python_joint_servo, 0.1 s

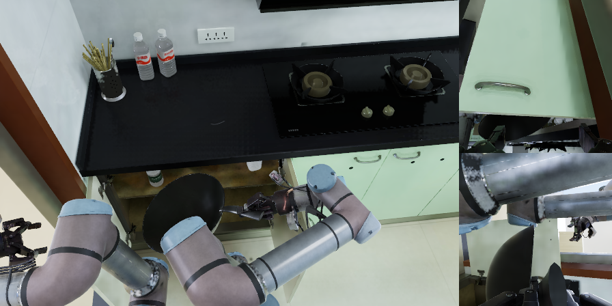R joints 25 -108 112 -28 -63 -74, 269 -150 47, 7 92 -38, 9 37 92, 17. L joints -6 -102 -88 -139 66 167, 275 469 0, 33 -82 -47, 93 37 0, 87. Camera -262 -51 1083, 59 -7 -80, -11 -99 0
right.servo_j([0.444, -1.880, 1.947, -0.497, -1.101, -1.290])
right.gripper.move(0.017)
left.servo_j([-0.105, -1.775, -1.535, -2.426, 1.143, 2.909])
left.gripper.move(0.087)

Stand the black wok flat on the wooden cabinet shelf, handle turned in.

right.servo_j([0.453, -1.954, 2.015, -0.551, -1.036, -1.223])
right.gripper.move(0.000)
left.gripper.move(0.088)
